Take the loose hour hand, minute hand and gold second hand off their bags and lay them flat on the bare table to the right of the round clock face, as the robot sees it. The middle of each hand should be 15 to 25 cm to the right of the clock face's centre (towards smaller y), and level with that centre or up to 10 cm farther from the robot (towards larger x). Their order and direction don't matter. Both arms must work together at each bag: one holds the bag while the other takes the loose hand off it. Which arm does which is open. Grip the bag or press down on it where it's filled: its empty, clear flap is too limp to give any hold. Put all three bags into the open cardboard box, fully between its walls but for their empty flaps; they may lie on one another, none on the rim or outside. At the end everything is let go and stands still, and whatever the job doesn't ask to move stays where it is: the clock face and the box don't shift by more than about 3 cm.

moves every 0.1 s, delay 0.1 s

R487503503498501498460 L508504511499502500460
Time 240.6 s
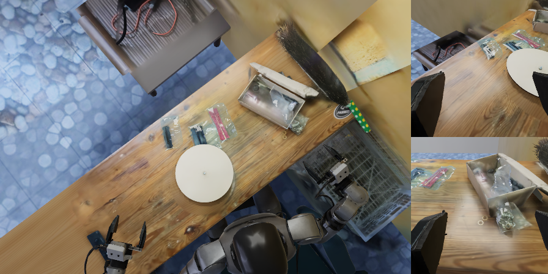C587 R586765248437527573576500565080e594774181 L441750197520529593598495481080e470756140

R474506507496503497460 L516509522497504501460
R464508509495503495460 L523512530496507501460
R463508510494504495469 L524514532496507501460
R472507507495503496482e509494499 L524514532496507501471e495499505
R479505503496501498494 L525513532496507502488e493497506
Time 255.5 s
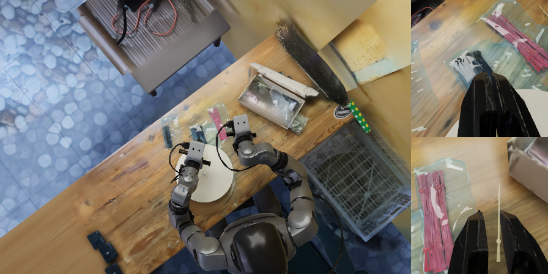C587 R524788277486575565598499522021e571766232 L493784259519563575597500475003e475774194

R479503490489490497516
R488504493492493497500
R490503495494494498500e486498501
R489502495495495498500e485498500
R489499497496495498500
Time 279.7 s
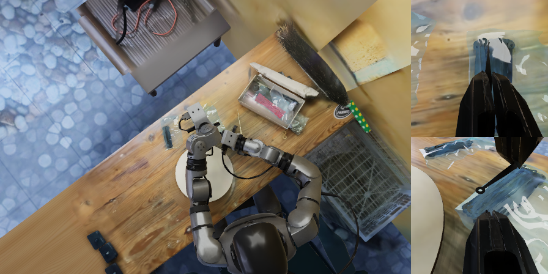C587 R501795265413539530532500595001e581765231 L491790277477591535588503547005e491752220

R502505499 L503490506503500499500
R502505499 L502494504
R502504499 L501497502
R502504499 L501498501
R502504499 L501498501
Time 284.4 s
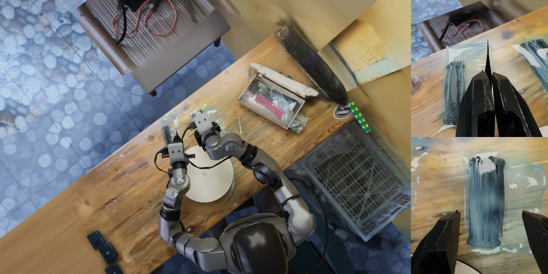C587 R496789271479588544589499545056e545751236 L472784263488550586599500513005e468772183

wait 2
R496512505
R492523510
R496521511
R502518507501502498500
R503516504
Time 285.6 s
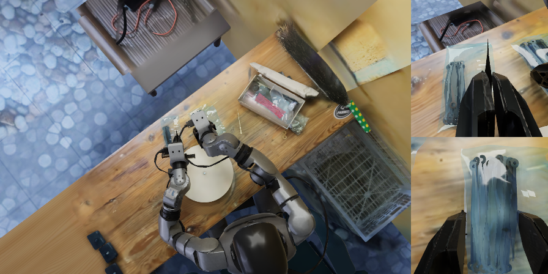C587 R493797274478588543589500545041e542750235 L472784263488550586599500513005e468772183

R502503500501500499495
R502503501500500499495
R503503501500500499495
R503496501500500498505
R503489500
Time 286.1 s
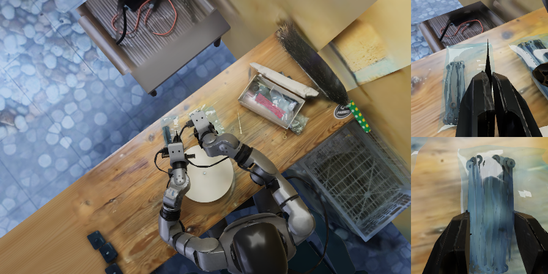C587 R493797274478587543589500545037e542749235 L472784263488550586599500513005e468772183

R502478500
R497469499
R495476499
R496488498
R498495499
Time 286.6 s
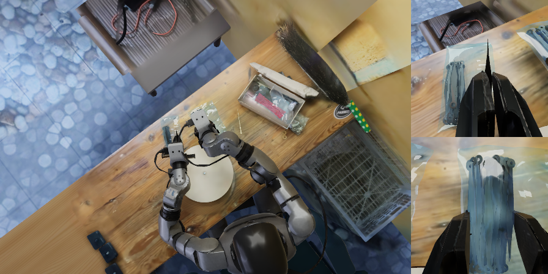C587 R494790274480588544589498545037e543747236 L472784263488550586599500513005e468772183

R498496500
R498497500
R498497500
R499497500
R499498500
R499498500
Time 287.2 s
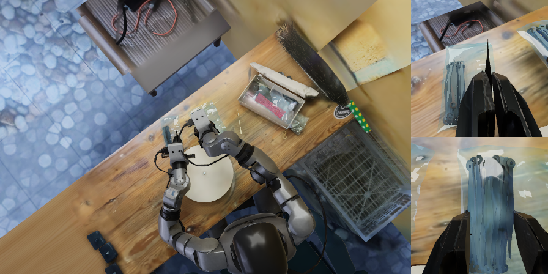C587 R494789274480588543589498545037e543747236 L472784263488550586599500513005e468772183

hold
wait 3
R509493506500498500500
R519485513499496500500
R525480516499494500500
R525480513498492500500
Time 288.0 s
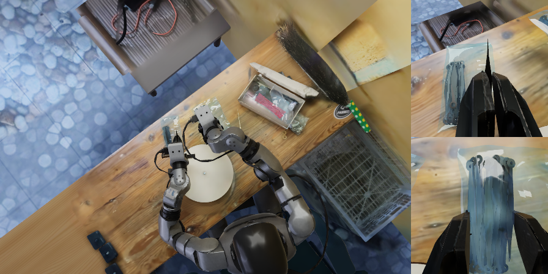C587 R499785278479588544588498547037e546745238 L472784263488550586599500513005e468772183

R524482511498492500500
R526483512498492499500
R528488511497492499500
R533494513497492498500
R535500513498493497500 L509492505496500499500
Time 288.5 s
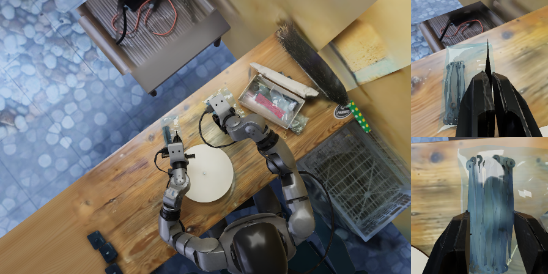C587 R510776284473588538582501557037e555737243 L472784263488550586599500513005e468772184

R533501512498493497500 L519483510493500499500
R531501510499493497500 L531488513489501498500
R532500510499494497500 L535500511485501498500
R533501510499494497500 L537508510484501498500
R534501510499494497500 L539510510483501498500
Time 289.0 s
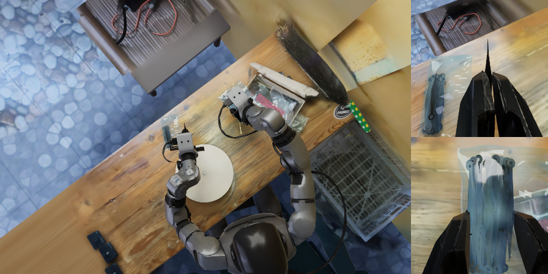C587 R524775289470590533576501565037e564732244 L482778268488559580599500515005e474769198

R536501510500493497500 L539512509484501499500
R538501510500493497500 L540512508485502499500
R539502509500492497500 L540512507485502499500e522486522
R540502508500493497500 L541510507486501499500e523484521
R539504507500493497500 L541511505486501499500
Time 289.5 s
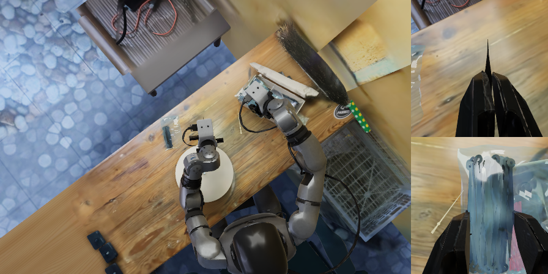C587 R540775292469591528568501573037e573729244 L498782273489575565599501515005e486765211

R538506505500493497500 L542511504486501498500
R534512504499494497500 L542510503487501498500
R530515503500495498500 L540510502487500499500
R520520503500497499500 L531518501490500500500
R514521504 L523522500492500501500
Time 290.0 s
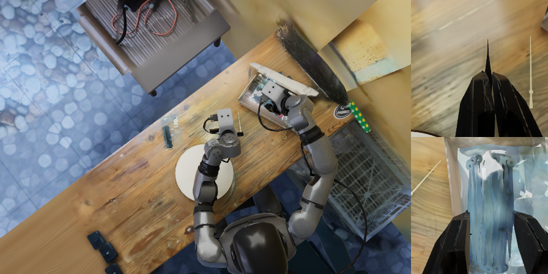C587 R553779293468592523560501580037e580729242 L516787275494587548599499515005e496757218

R507517504 L514518501496500502500
R506516504 L507512502
R506515504 L505510502
R505515504 L505508502502502502500
R504512504 L504508501
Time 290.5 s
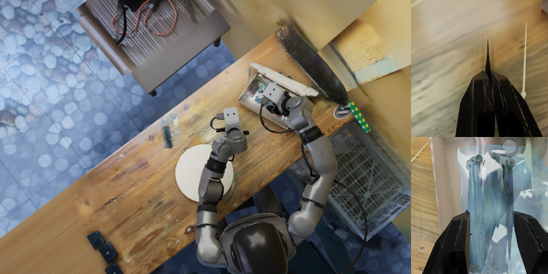C587 R555787293468592522558501581037e581733242 L519795275493590542599500517005e500756219

R505508504 L503504501
R505506503 L503500501
R505506503 L504499500
R504507503 L504498500
R504507503 L504498500
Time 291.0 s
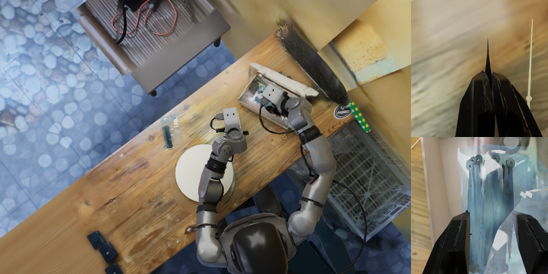C587 R555790293468592522558501582037e581735242 L519796275492590543599500517005e500756219

R505507503 L504498500
R506507503 L504498501
R505506503 L503499501
R505504502501502499514 L501499501500501500511
R505502502500502499511 L500499501500500500511
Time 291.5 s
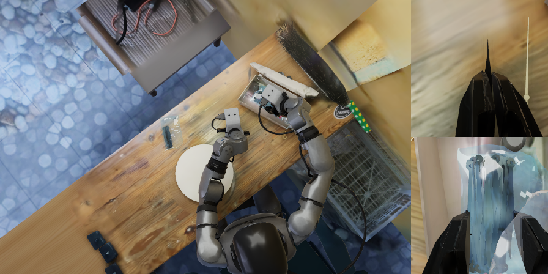C587 R555792293468592522558500581039e581736242 L520796275492590543599501515006e501756219

R505502502500502500506 L500499500500500500507
R506502502
R506501502
R505501502
R504501502
